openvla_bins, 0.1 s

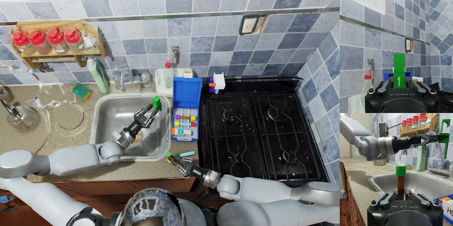R 0 213 1073, -86 -38 34, 49 -79 35, 16. L -58 -39 1040, 68 -72 16, 73 61 -31, 26. Camera 1143, -2 -43 -90

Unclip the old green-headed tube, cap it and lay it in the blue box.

133 118 129 126 139 121 0 125 128 128 128 128 128 0
